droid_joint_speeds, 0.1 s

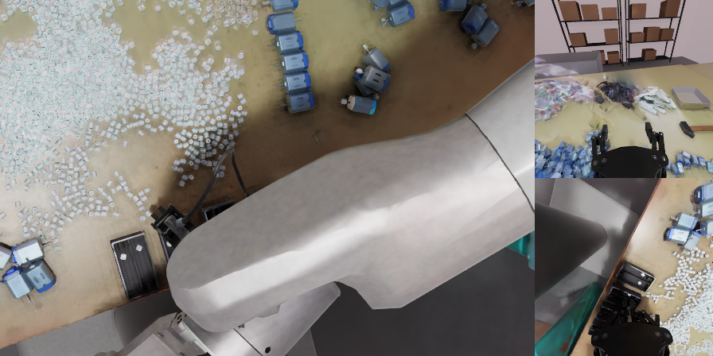R joints 85 8 -115 -115 53 67 18, 201 4 28, 0 0 -100, 89 46 0, 5. L joints -11 16 -1 -116 -18 52 0, 570 232 254, 96 -13 -26, -14 -99 -1, 70. Camera 346 94 694, -16 -26 -95, -27 -91 30

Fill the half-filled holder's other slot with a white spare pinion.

[0.18, 0.27, -0.11, -0.25, 0.68, -0.06, -0.62, 0.73, 0.00, 0.00, 0.00, 0.00, 0.00, 0.00, 0.00, 0.00]
